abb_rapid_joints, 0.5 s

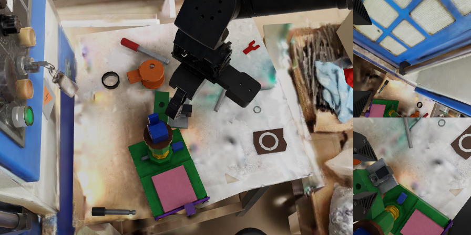R joints -127 -48 141 -95 26 -52 38, 437 -253 139, 11 6 -99, -18 98 4, 56. L joints 136 39 -172 -118 -164 69 48, 265 234 528, 54 -9 -84, -16 -99 0, 108. Camera 169 35 1039, 26 -26 -93, -71 -71 0
T_ROB_R: MoveAbsJ [-126.9,-48.4,141.3,-95.2,26.3,-52.3,37.8], vmax, fine, tool0;
T_ROB_R: g_MoveTo 56.2;
T_ROB_L: MoveAbsJ [136.2,38.7,-171.7,-118.4,-163.9,69.0,48.0], vmax, fine, tool0;
T_ROB_L: g_MoveTo 107.7;

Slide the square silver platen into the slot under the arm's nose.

T_ROB_R: MoveAbsJ [-126.7,-48.3,145.8,-97.1,6.1,-36.2,50.7], vmax, fine, tool0;
T_ROB_R: g_MoveTo 77.5;
T_ROB_L: g_MoveTo 107.8;
